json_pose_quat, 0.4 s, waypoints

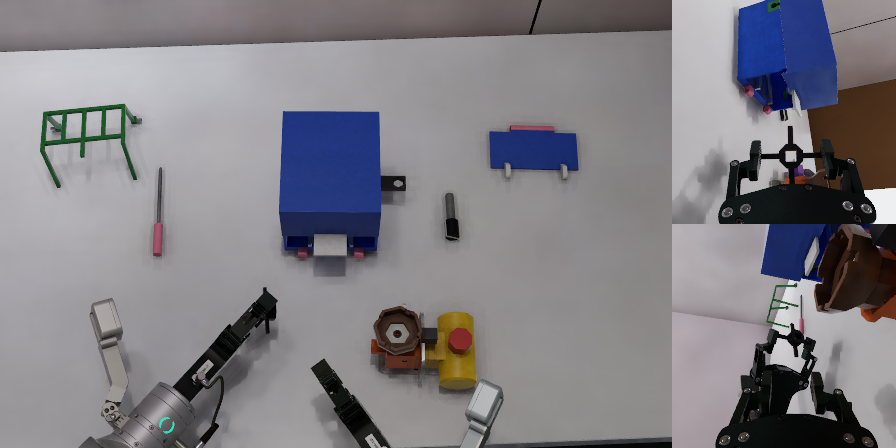R 397 -41 96, 88 47 -12, -1 -23 -97, 35. L 489 35 74, 74 -67 -12, -8 -27 96, 55. Camera 114 -25 1039, 45 -4 -89, -9 -100 0
{"right": {"position": [0.397, -0.041, 0.096], "rotation": [0.532, -0.676, 0.318, -0.399], "gripper": 0.035}, "left": {"position": [0.489, 0.035, 0.074], "rotation": [0.566, 0.718, 0.213, 0.344], "gripper": 0.055}}

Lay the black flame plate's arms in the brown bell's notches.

{"right": {"position": [0.401, -0.028, 0.090], "rotation": [0.541, -0.659, 0.358, -0.380], "gripper": 0.033}, "left": {"position": [0.442, 0.014, 0.080], "rotation": [0.636, 0.618, 0.349, 0.304], "gripper": 0.014}}
